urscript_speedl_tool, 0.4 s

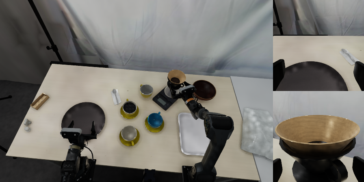R 282 861 621, -35 16 92, 94 0 35, 100. L -270 827 345, -1 14 99, 100 6 1, 100. Camera 1023, 1 83 56, 100 -2 0

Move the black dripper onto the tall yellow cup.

speedl(in_tool([-0.004, 0.001, 0.075, 0.00, 0.00, 0.00]), a=5) # right
rq_move(0) # right
speedl(in_tool([0.000, 0.000, 0.000, 0.00, 0.00, 0.00]), a=5) # left
rq_move(0) # left
